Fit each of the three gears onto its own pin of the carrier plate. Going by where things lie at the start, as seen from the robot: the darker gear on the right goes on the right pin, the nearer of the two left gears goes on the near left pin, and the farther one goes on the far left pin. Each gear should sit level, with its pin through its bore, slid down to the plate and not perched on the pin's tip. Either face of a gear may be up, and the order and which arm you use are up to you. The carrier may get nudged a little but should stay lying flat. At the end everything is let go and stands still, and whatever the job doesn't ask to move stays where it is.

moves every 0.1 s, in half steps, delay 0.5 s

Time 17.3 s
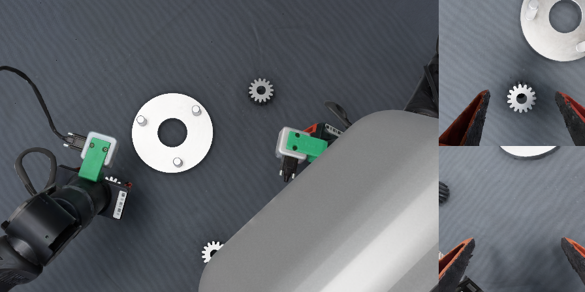C581 R533715278446584499524516596090 L458714274510593534595500470068

L499534486500496500500
L501550482500492500500
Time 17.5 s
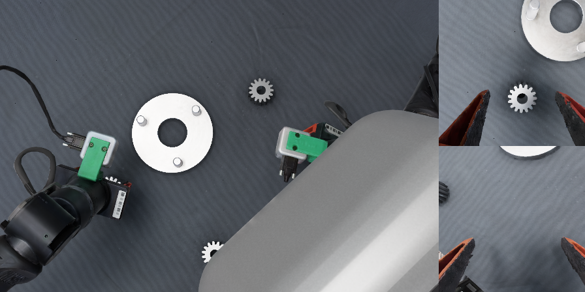C581 R533715278446584499524516596090 L458714274510594534595500470068

L503560479499492499500
L502552483499494499500
L502542489
L501522496
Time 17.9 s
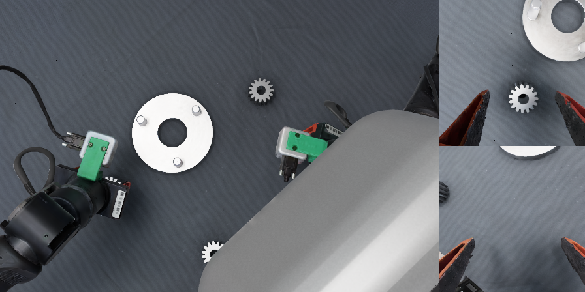C581 R533715278446584499524516596090 L458715274510593534595501470068

L501510496
L500504497500500500460
